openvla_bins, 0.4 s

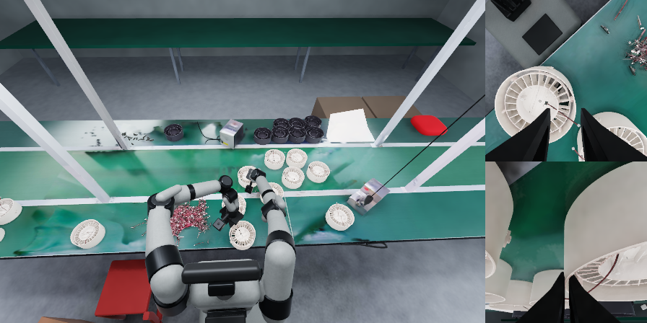R 98 108 1329, 25 21 94, -87 -38 32, 3. L -66 312 1026, -17 77 62, -78 -49 39, 27. Camera 1174, 1 -63 -78

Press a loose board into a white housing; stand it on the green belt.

128 130 131 128 128 127 0 128 128 128 128 130 130 78
